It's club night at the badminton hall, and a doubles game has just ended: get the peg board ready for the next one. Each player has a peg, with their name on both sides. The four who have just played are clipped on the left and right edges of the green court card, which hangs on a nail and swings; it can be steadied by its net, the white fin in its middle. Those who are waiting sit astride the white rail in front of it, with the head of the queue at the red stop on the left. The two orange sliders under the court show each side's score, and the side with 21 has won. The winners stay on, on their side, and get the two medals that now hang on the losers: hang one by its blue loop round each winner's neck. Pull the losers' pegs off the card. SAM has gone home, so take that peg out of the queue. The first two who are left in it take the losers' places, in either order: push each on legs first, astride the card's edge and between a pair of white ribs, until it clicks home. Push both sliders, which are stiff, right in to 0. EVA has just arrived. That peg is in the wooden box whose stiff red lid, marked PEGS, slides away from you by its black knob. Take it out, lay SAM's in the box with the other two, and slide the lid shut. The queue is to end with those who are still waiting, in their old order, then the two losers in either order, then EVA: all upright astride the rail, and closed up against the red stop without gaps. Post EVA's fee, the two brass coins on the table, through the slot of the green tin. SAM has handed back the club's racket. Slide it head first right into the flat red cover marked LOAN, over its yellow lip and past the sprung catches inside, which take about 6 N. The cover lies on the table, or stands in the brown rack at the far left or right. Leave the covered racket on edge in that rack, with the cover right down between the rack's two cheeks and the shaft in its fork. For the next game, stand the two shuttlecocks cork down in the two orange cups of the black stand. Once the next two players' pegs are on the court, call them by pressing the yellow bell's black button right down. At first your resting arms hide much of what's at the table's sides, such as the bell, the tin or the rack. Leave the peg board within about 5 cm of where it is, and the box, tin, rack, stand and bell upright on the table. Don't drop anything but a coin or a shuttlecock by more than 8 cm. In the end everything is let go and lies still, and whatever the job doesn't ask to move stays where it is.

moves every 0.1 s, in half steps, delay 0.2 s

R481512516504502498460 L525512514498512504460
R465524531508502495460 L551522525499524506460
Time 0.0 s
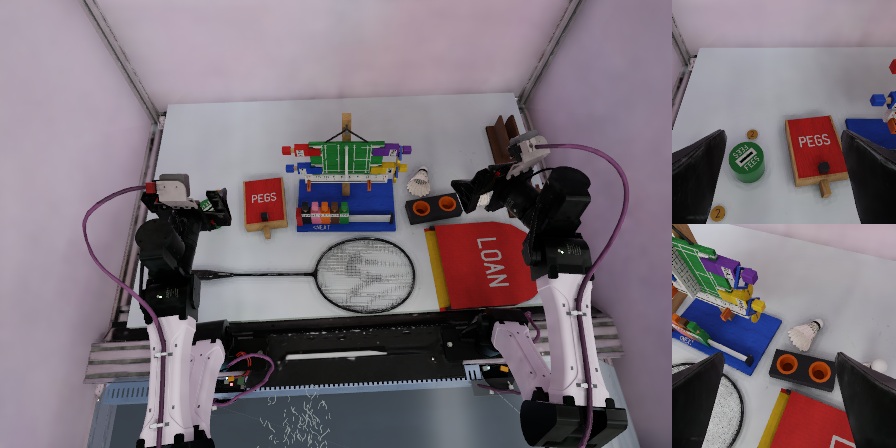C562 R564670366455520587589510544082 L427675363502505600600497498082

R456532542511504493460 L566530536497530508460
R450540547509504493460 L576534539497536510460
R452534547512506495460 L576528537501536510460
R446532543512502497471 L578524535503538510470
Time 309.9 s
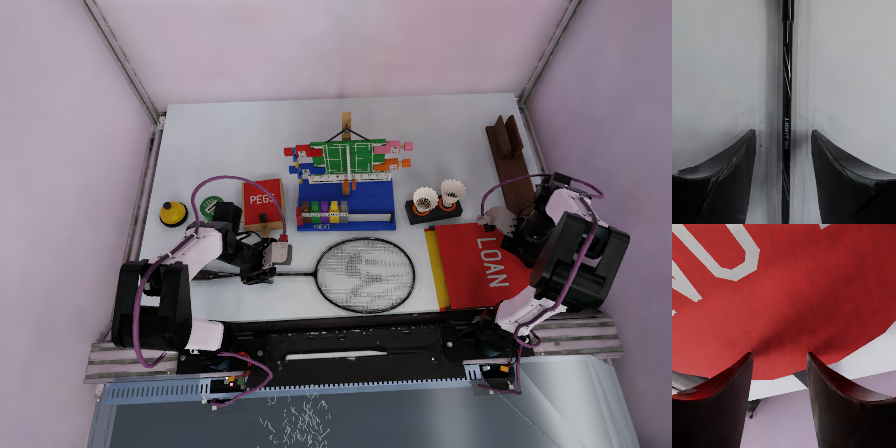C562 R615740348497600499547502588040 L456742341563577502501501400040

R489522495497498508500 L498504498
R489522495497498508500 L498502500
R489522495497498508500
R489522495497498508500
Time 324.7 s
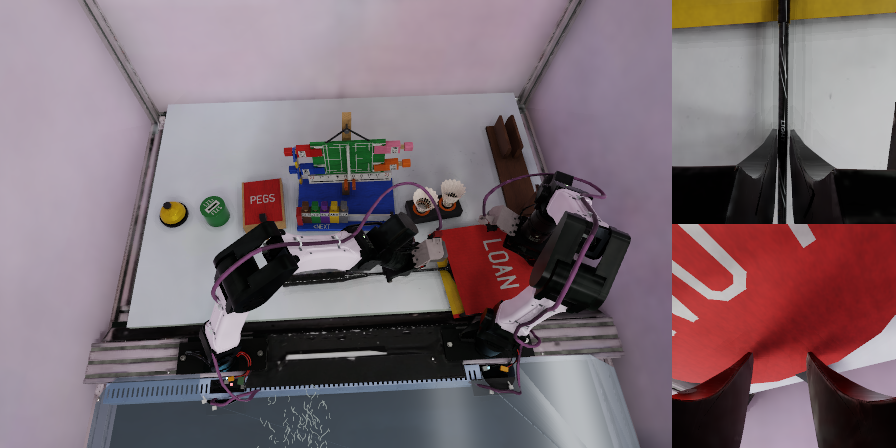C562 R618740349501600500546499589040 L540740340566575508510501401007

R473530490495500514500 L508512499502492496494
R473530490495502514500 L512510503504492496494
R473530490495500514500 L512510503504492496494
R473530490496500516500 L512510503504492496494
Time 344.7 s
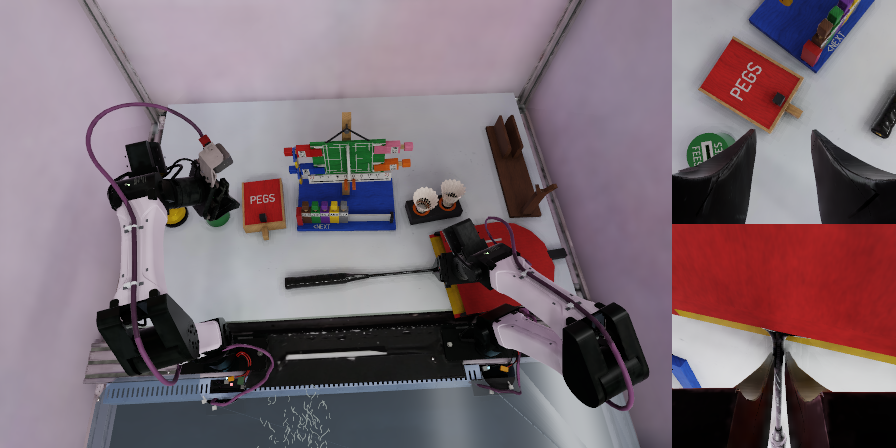C562 R559743342499595532508532406006 L439692368564557551562500422040

R493442529506500501495
R491446533510502503495
R491456533510502503495
R492468527510502503495
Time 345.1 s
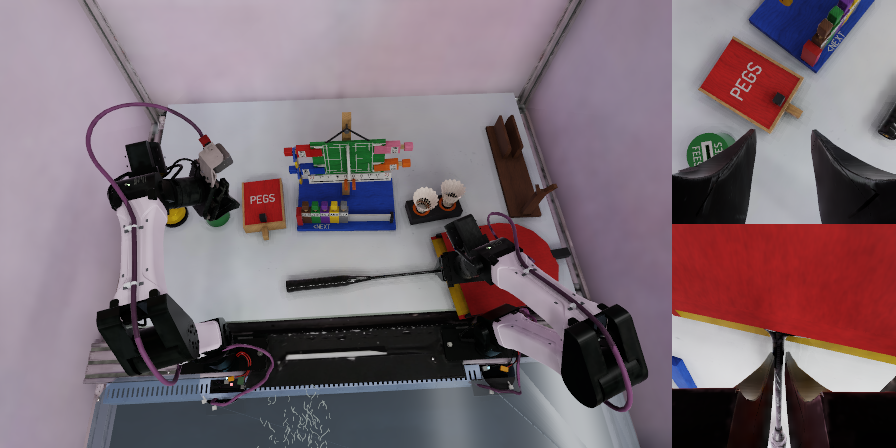C562 R559740342500596530509530405006 L439692368564557551562500422040

R492470527510502503495
R493468529512502503495
R491468531512502503495
R493470529512502503495
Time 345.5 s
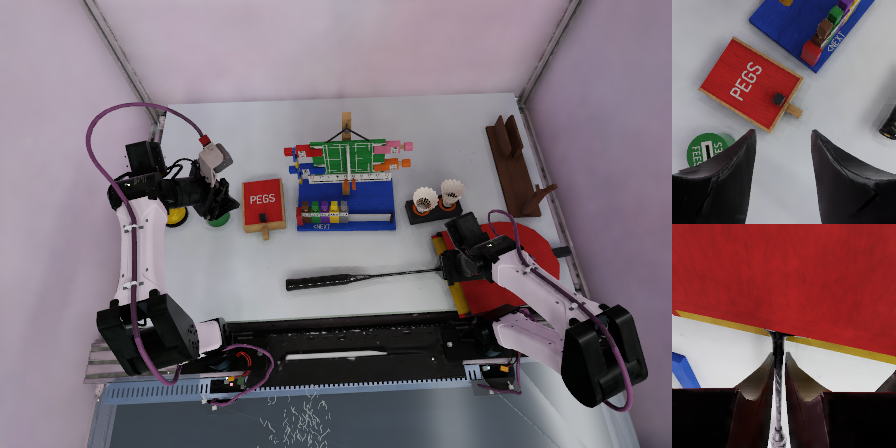C562 R560739342501596529509529405006 L439692368564557551562500422040

R496480520508502503495
R499492512
R501498506
R499498506
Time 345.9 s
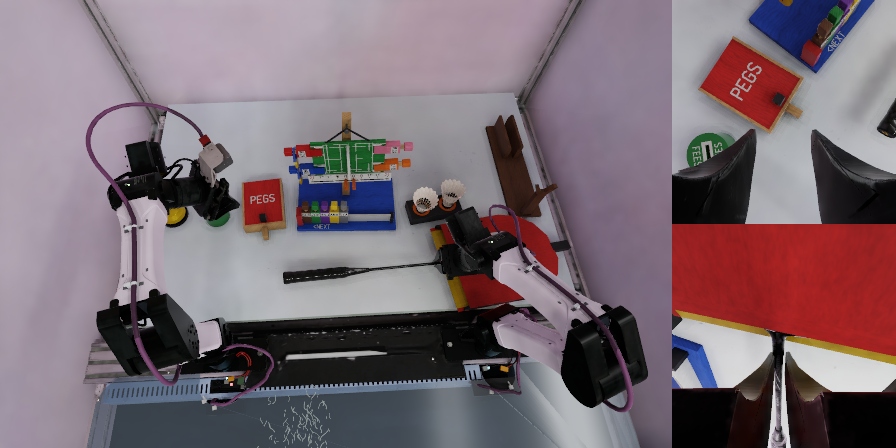C562 R559736344499595532508532406006 L439692368564557551562500422040

R498498504
R498498504
R498498504
R498498504
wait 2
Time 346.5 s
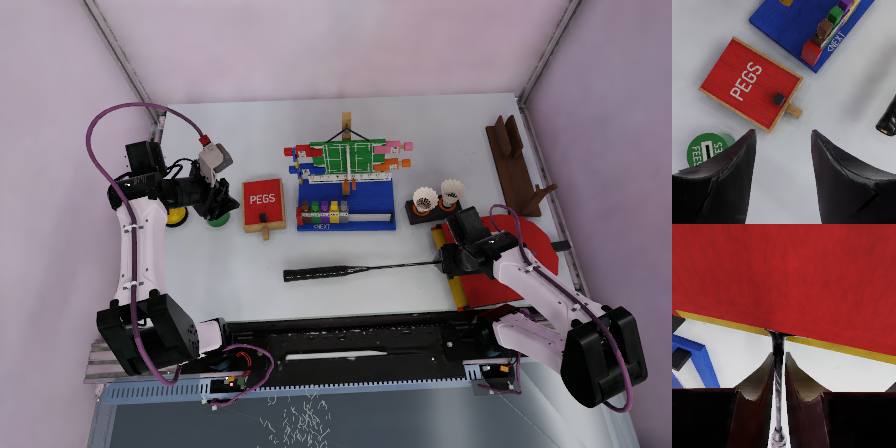C562 R559736345499594533508533406006 L439692368564557551562500422040

hold
hold
R499490488510492497495
R496480476518486496495
R495472468526480496495
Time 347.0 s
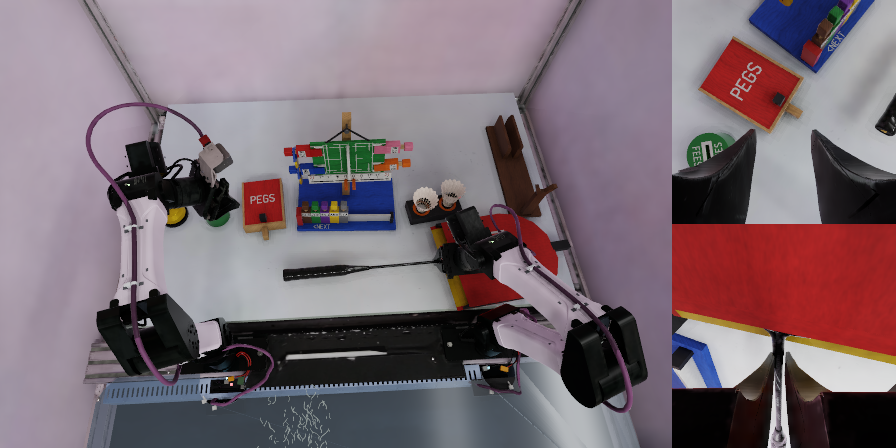C562 R558735345499594534508534406006 L439692368564557551562500422040

R498482454525478492495
R503498447519478488495
R505504447517478486495
R502494460519476486495
